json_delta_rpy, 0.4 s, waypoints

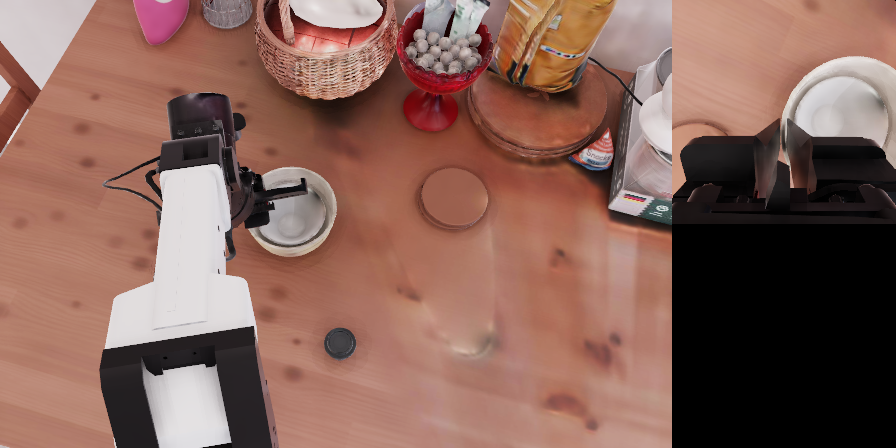R 478 178 59, 35 0 -94, 35 -93 14, 4. Camera 139 -14 766, 44 10 -89, 23 -97 0

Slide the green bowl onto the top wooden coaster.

{"arm": {"position": {"x": -7.8, "y": 6.6, "z": 20.0}, "rotation": {"roll": -0.2, "pitch": 0.4, "yaw": 0.7}, "grip": 0.00}}
